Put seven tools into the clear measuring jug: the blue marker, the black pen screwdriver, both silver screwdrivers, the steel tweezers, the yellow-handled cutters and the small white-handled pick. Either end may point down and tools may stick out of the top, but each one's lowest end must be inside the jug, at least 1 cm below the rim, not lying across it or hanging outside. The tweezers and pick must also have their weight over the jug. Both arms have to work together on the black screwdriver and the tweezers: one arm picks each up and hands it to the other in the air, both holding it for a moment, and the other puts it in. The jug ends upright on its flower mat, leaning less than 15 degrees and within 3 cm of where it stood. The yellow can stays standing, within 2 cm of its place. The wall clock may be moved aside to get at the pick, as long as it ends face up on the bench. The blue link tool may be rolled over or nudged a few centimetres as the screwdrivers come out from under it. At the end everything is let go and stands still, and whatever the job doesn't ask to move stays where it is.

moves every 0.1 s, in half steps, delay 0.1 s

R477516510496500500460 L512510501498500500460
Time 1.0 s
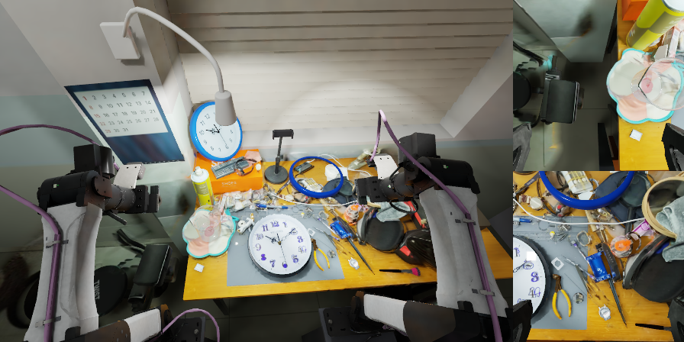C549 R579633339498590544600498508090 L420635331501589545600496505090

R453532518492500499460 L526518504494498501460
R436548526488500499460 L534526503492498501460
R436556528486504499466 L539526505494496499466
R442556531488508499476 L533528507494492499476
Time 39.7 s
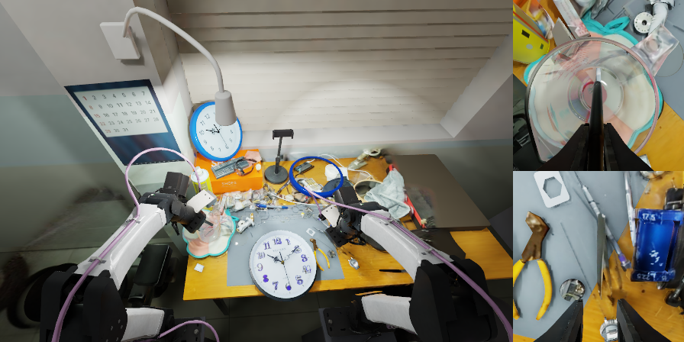C549 R568691329508598519584484552022 L452675337526592529575500434009

R512532521508488495500 L503506484494502497500
R506530518500492496500 L503504486
R503532514494496497500 L501502488
R505526510494498499500 L499502490
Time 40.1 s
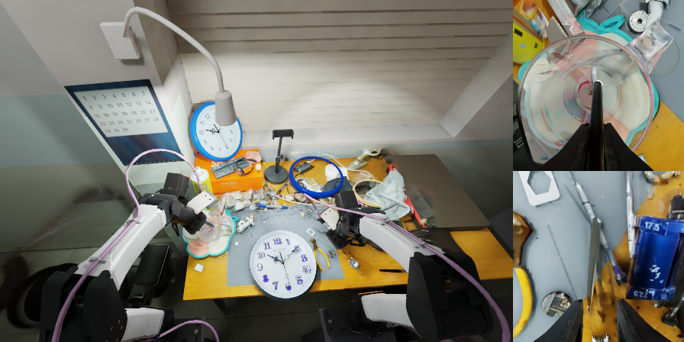C549 R569696330508598518581483556022 L453676336527592528575498433009

R503518512496500498500 L497502494
R503514514498500500500 L498502496
R503512514496500500500
R503514512496500500500
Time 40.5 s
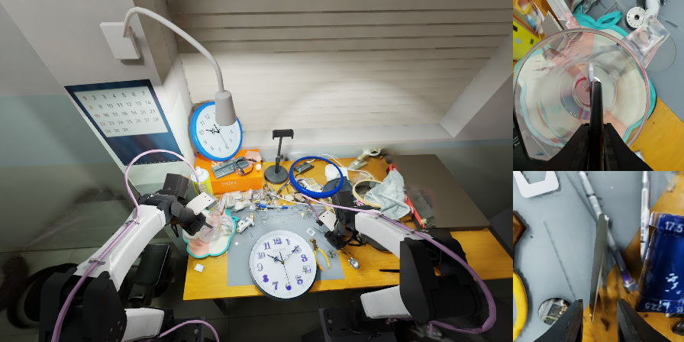C549 R570700330509599512581485557022 L453676335527593526575497433009

R501510512
R501504510
R501500510
R501498510
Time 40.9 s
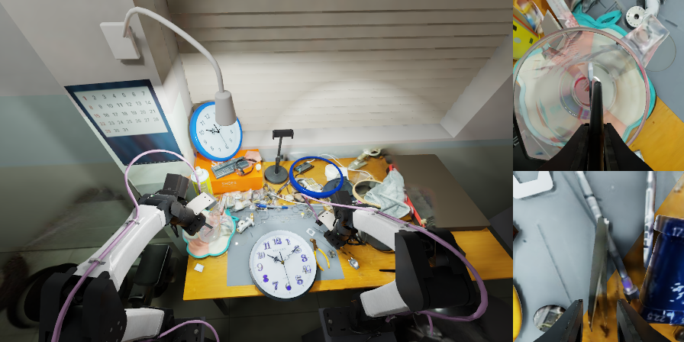C549 R570701330509599510580486558022 L453676335527593526575497433009

R501498510
R501498510
R503498508
R503498506
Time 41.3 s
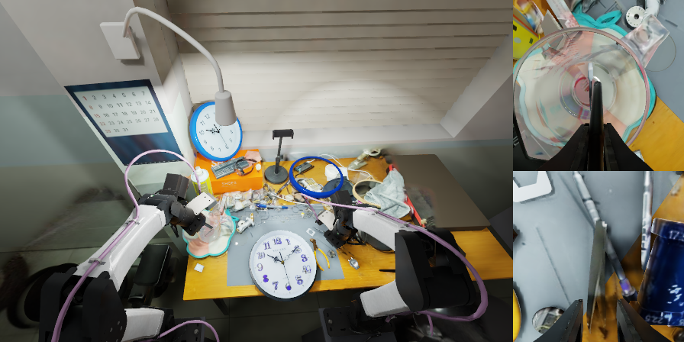C549 R570701331509599512580486558022 L453676335527593526575497433009

R502500504
hold
hold
hold
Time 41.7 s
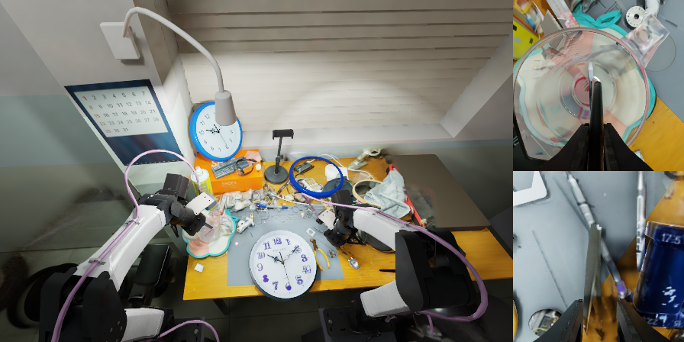C549 R570701332509599512580485557022 L453676335527593526575497433009

hold
R496502494498508500500 L500500502500500500519
R493504489498514500500 L500500502500500500519
R493504489498514500500 L500500502500500500511
R495504488498512500500
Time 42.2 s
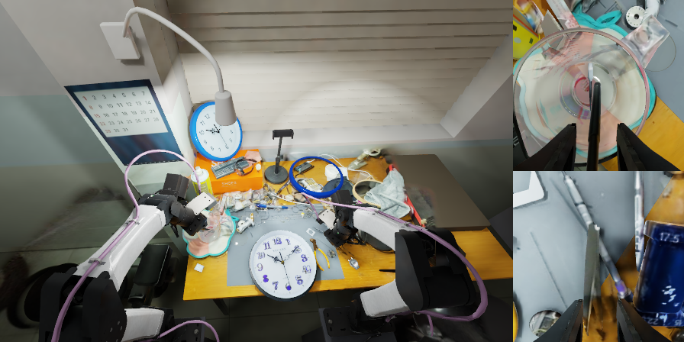C549 R570701332509599512583486554022 L453676335527593526575497433027

R497510488494508501500 L498476498
R497516490492504501500 L496456494
R497518490490502499500 L494446495
R497514492492502499500 L494440497
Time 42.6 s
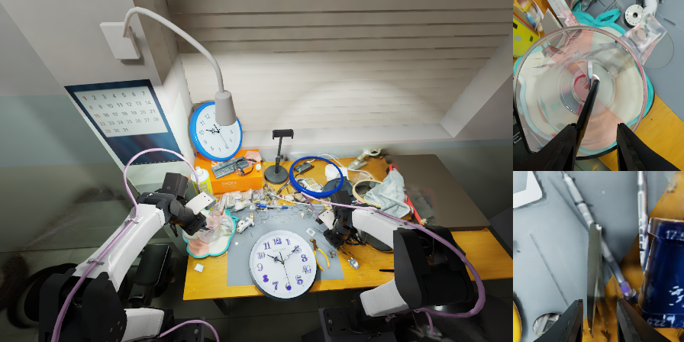C549 R570703331509599509584487553022 L452672335527593526575497434027

R498508496 L495450490
R498506496496502500500 L497460488
R498506496 L499466488
R498506496 L499468492
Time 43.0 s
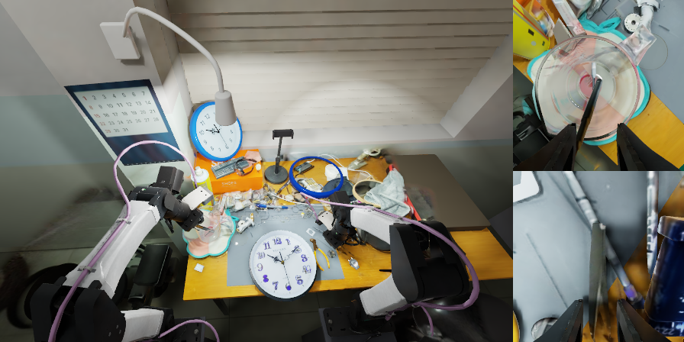C549 R570704331510599507584488553022 L451667334527593526575497434027

R498506496496502500500 L499468494
R498506498 L498470496
R498510498494502501500 L500478496
R498514496492502499500 L500482498
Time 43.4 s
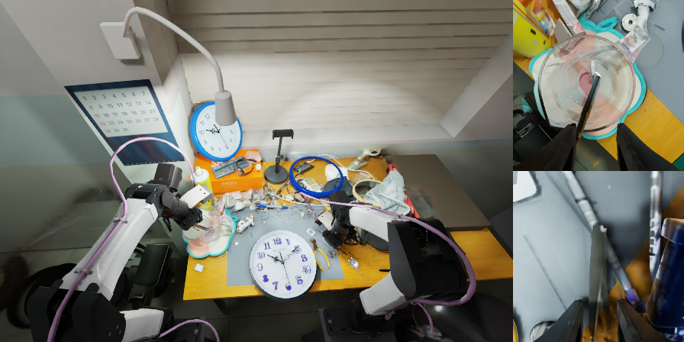C549 R570705331510599505584489554022 L451664334527593525575497434027

R498512496494502499500 L502486498
R499508494 L502486500
R499506492 L502484502
R497506492 L502484502
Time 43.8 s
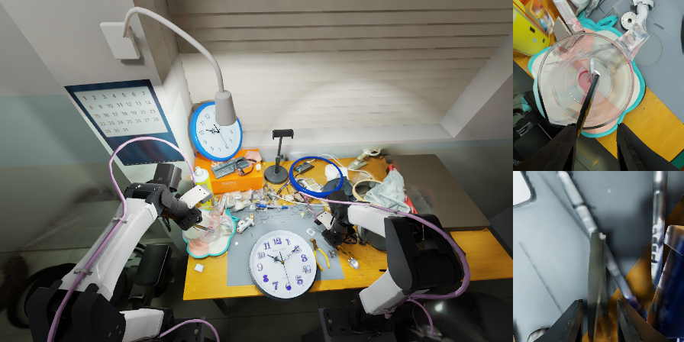C549 R570706331510599504584490554022 L451664333527593525575496434027

R497504492 L502486502
R497504492 L502492500
R497504492
R497504492
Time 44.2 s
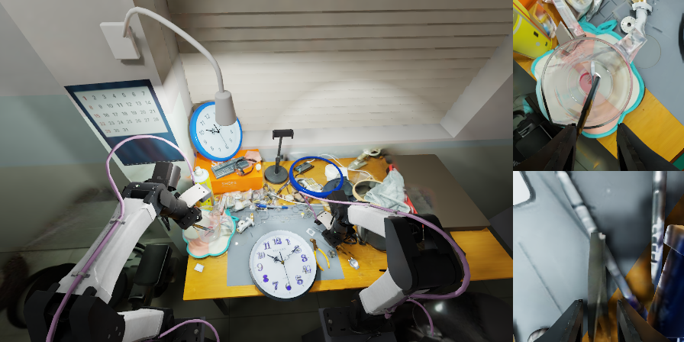C549 R570706331510599504584489553022 L451662333527593526575497433027

R499504492
R499504492
R499504492
R499504492
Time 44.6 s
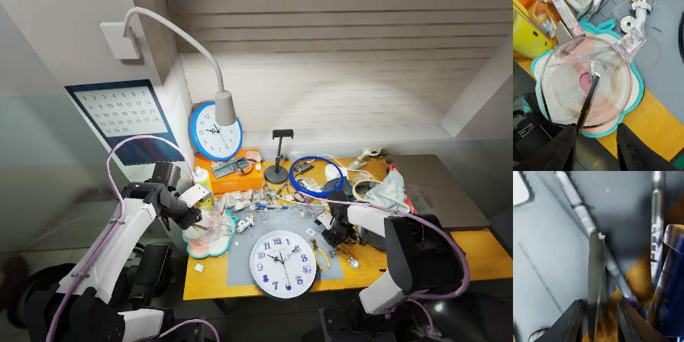C549 R570706331511599504584489553022 L451662333527593526575497433027

R499504494
R499504492
R499504494496500500495
R499504494496500500495
R501504494496500500492
R504504496498502500492
R504504496498502500493
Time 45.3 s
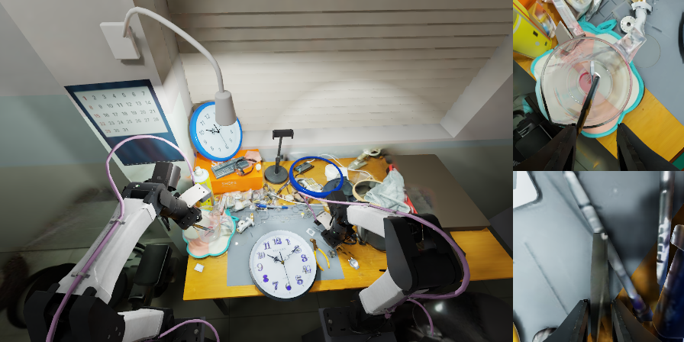C549 R569706331509600503584490553014 L451662333527593526575497433027

R504504498498502500494
R506504497498502498495
R506504497498502498495
R506472499500502498506
R504442502
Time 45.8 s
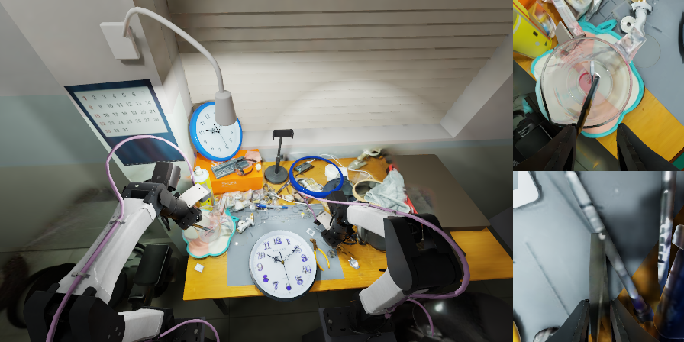C549 R569706331509600503584490553013 L451662333527593526575497433027

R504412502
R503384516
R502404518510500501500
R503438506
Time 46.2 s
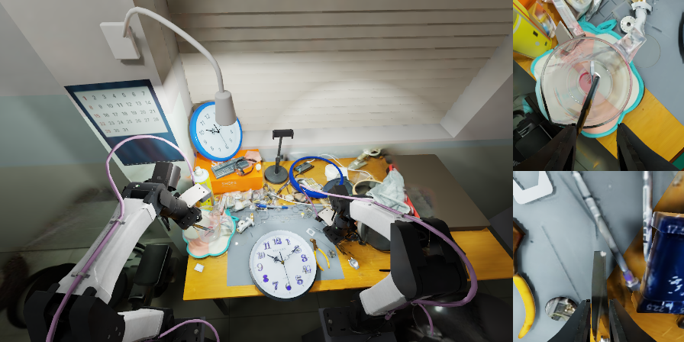C549 R569695332509600503584490553009 L451662333527593526575497433027

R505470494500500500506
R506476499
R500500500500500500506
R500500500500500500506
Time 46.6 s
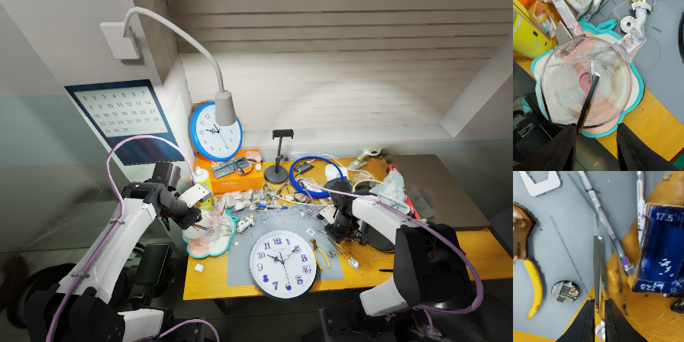C549 R569694330510600499584492553004 L451662333527593526575497433027

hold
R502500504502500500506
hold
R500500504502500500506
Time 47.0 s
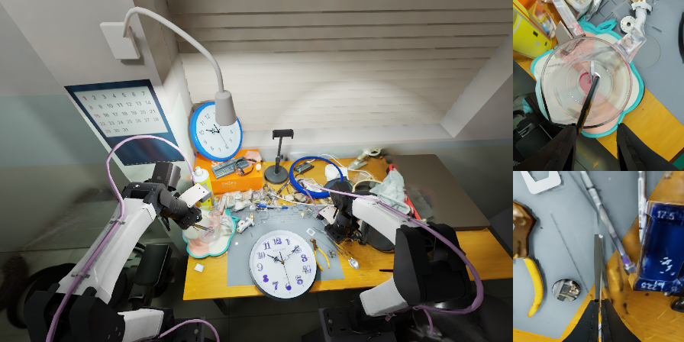C549 R569694330510600499584492553000 L451662333527593526575497433027

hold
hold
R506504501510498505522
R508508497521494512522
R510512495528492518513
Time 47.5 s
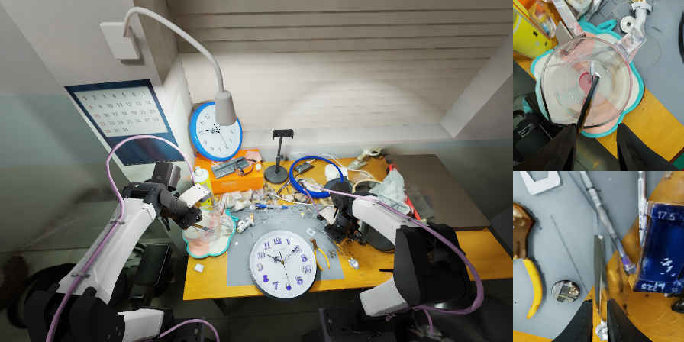C549 R570695328509600501584492553021 L451662333527593526575497433027

R506506503536488521500
R498508518525488516500
R492512523513490511500
R488514523503492506500
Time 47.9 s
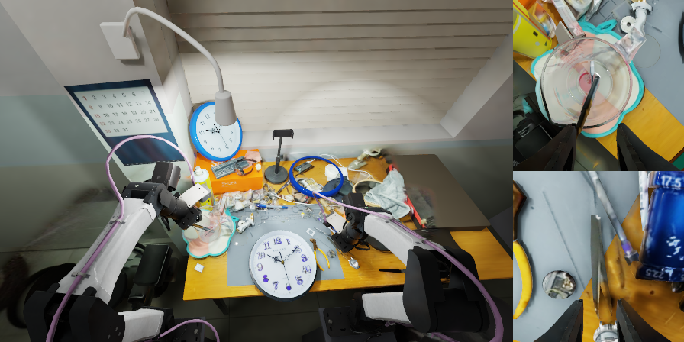C549 R572697326502599511584492554021 L451662333527593526575497433027

R489518517498494504500
R491516515496496504500
R491514517496496504500
R492508519498496504500
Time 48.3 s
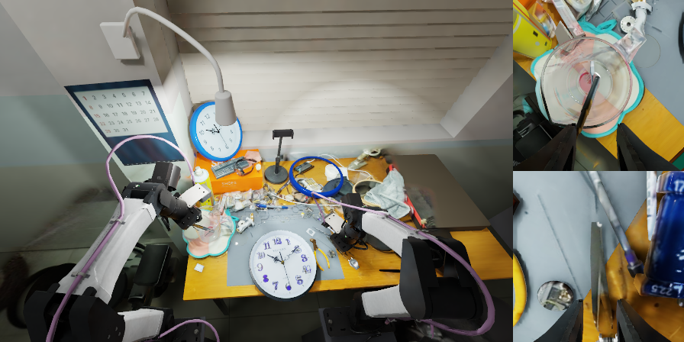C549 R572701326502600506584495554021 L451662333527593526575497433027

R492500519
R492496519504496504500
R491496517504496504500
R491496517504496504500
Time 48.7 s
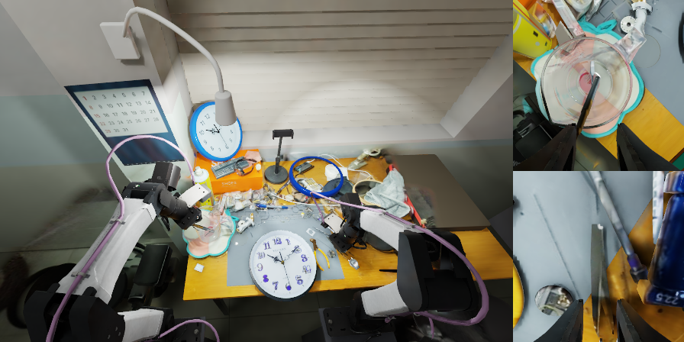C549 R572701326502600505584496555021 L451662333527593526575497433027

R491496517504496504500
R493496515504496504500
R495498508
R496500502
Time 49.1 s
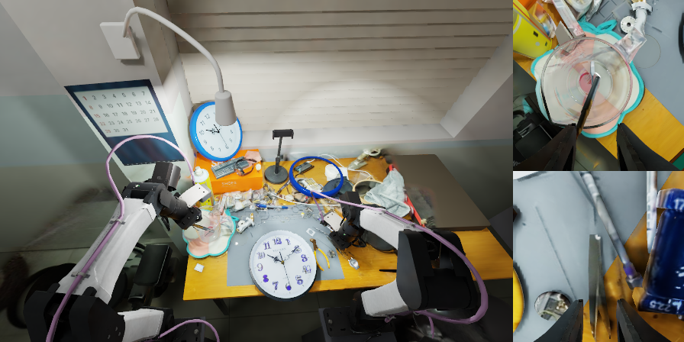C549 R572701328500600507583496556021 L451662333527593526575497433027

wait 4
R499502494
R499504490498500498500
R499512490494500499500
R501518490490500499500
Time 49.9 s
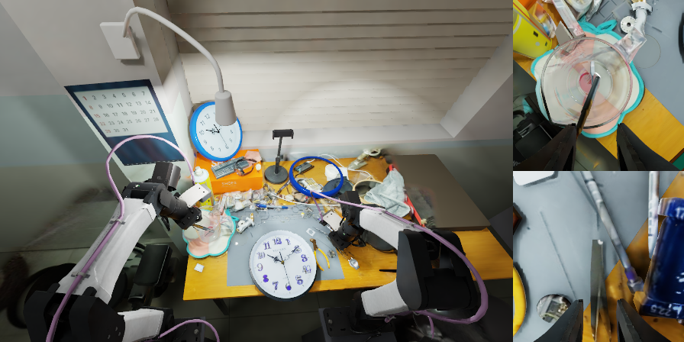C549 R571701328500600507582496557021 L451662333527593526575497433027

R503518492490502499500
R504516496490502499500
R502512502492500499500
R502510502494502499500
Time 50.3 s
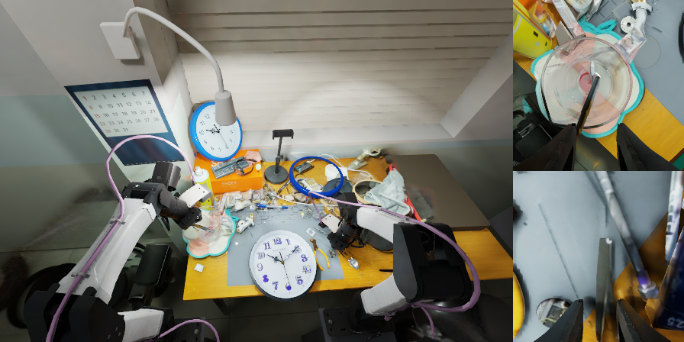C549 R571704328500600501582500557021 L451662333527593526575497433027

R504512498492502499500
R504514498492502499500
R502510498494502499500
R504506498
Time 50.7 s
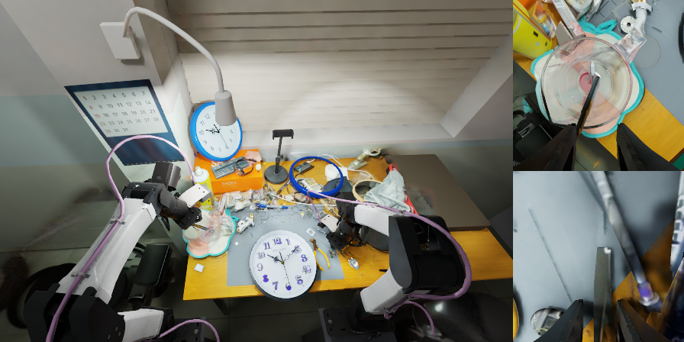C549 R571706328500600497582502557022 L451662333527593526575497433027

R504506496
R504506496
R504506496
R504506496
R504506496
R504506496
R502506496
R502506496
R504506496
R504506496
R504506496
R502506496
R502506496498500498495
R504506496498500498495
R504506496498500498492
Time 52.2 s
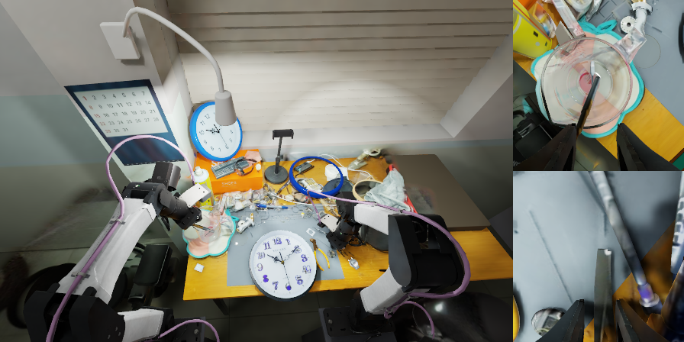C549 R570706328499600497582503557018 L451662333527593526575497433027

R504506498498500496492
R504506498498500496493
R504506496498500498495
R502506496500500498495
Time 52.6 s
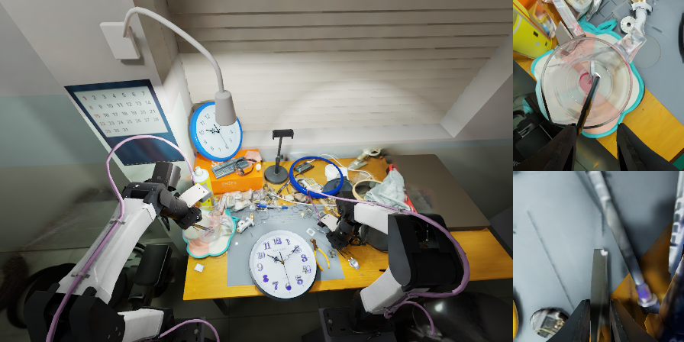C549 R571706328500600497582502557012 L451662333527593526575497433027

R502506496500500498495
R502506496498500498506
R501506494
R501506494
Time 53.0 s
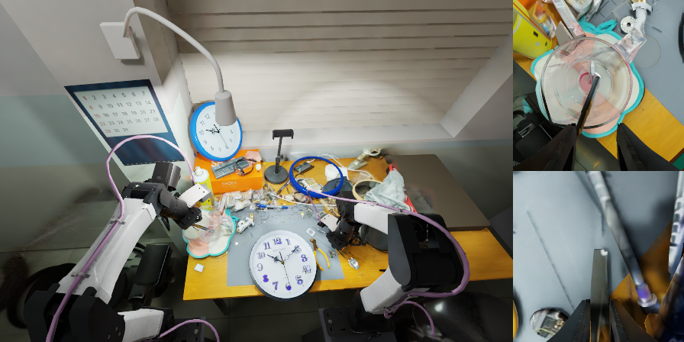C549 R571706328500600497582502557012 L451662333527593526575497433027

R502506496
R502506496
R502506496
R502506496
R502506496
R502506496
R502506496
R502506496
R502506496
R502506496
R502474496
R502444498
R502414500500500498500
R502390502
R501412494
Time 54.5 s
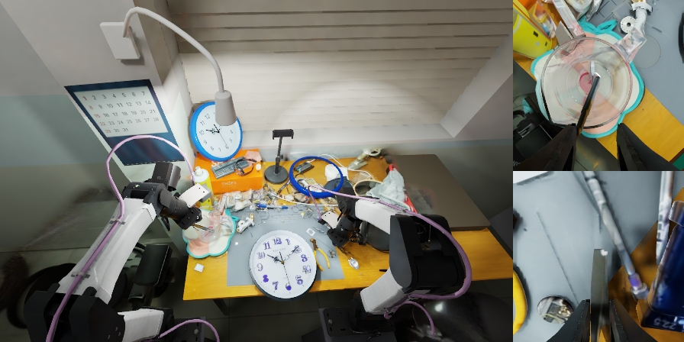C549 R571698330500600498582501557012 L451662333527593526575497433027

R503446484
R502476474494500499500
R502484478
R503484486
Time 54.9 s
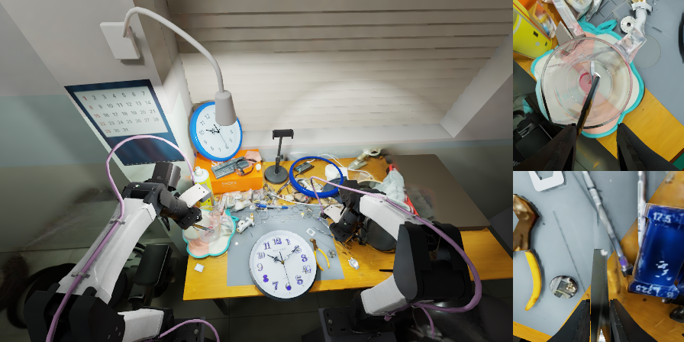C549 R571693330500600497582502557012 L451662333527593526575497433027

R501484488
R501484492
R502488496
R502494498
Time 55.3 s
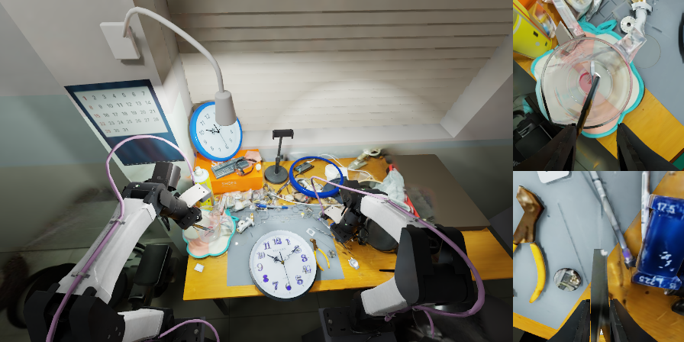C549 R571691328500600497582502557012 L451662333527593526575497433027

hold
hold
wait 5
R478478504496512502500
R456456506491524507500
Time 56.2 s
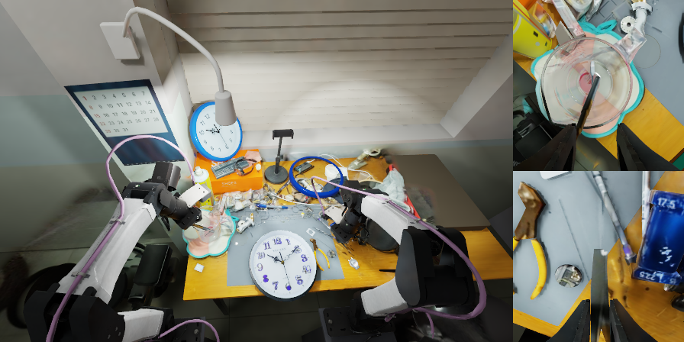C549 R571691328501600496583502556012 L451662333527593526575497433027

R448448506489528507500
R444448499483534510500
R441454485475540512500
R444464483473538512500
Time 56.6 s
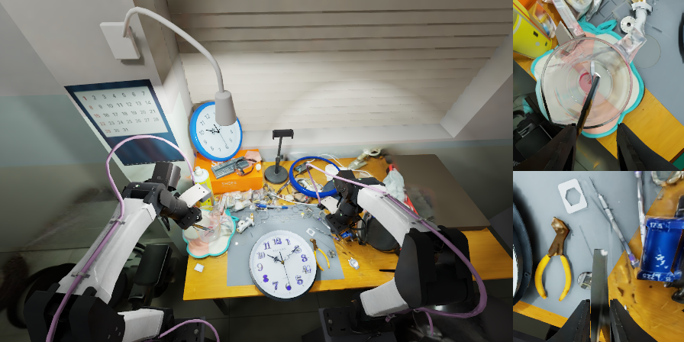C549 R563680332498600496589504546012 L451662333527593526575497433027

R436462483471542513500
R430462484469544513500
R442472485473538512500
R437474485473542512500
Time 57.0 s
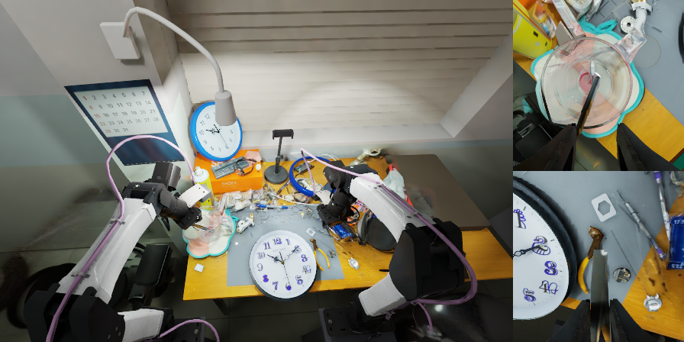C549 R553672334491599490595512530012 L451662333527593526575497433027

R431476486469546513500
R417474493469550515500 L527494492513500493500
R413478495469552515500 L557488483525500486500
R439488491473542512500 L555486483525500486500
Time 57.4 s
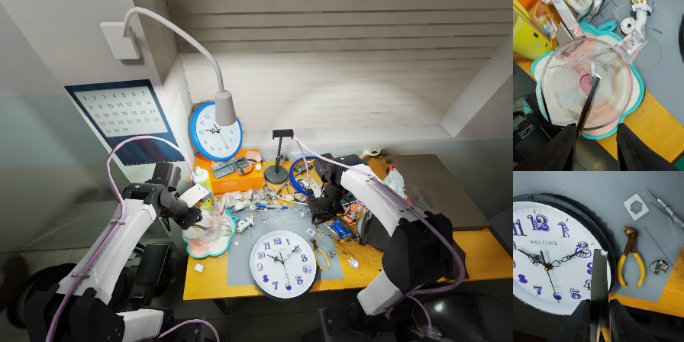C549 R542667334482597484598519509012 L454663332529591529574498433027

R437492491473542512500 L565472488533498481500
R433492494471544513500 L570468498538494477500
R440496497475536510500 L558478497531494481500
R434496502475538512500 L562474497534492479500
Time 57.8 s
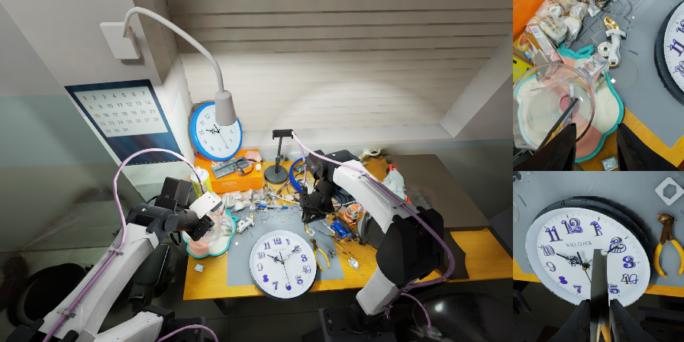C549 R534664335474595480596524490012 L465662327538584539571501430027

R430498502473544512500 L565470504540490476500
R442500501477536510500 L552476502533492481500
R434500504477538512500 L556470503536490479500
R427498510477542512500 L565464508542488476500
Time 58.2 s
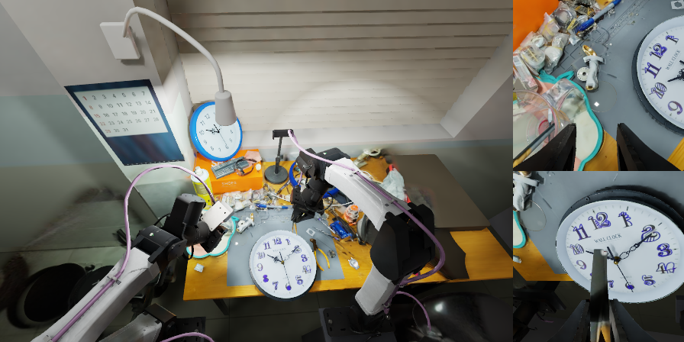C549 R526663334467592477592526472012 L475660324544574550571505430027

R437500511481534512500 L553472508534488479500
R433502514481536512500 L551466508536488477500
R437502513481536512500 L546460516538484475500
R435502516483534512500 L551464508538488477500
